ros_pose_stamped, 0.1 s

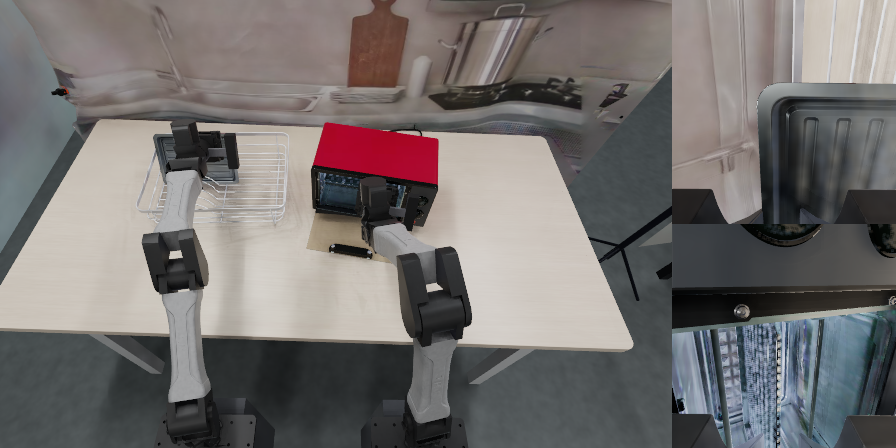R 577 -110 125, 89 -15 -44, -43 7 -90, 29. L 717 368 153, 90 5 -43, -43 -2 -90, 29. Camera -80 -25 892, 57 -2 -82, 1 -100 3
right_pose: {position: {x: 0.5773, y: -0.1095, z: 0.1250}, orientation: {x: -0.548, y: 0.647, z: -0.405, w: 0.341}}
right_gripper: {position: 0.0291}
left_pose: {position: {x: 0.7169, y: 0.3684, z: 0.1534}, orientation: {x: -0.614, y: 0.580, z: -0.368, w: 0.389}}
left_gripper: {position: 0.0294}

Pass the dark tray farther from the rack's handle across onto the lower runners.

right_pose: {position: {x: 0.5440, y: -0.1091, z: 0.1441}, orientation: {x: -0.540, y: 0.653, z: -0.414, w: 0.334}}
right_gripper: {position: 0.0310}
left_pose: {position: {x: 0.7181, y: 0.3664, z: 0.1483}, orientation: {x: -0.612, y: 0.578, z: -0.371, w: 0.392}}
left_gripper: {position: 0.0250}
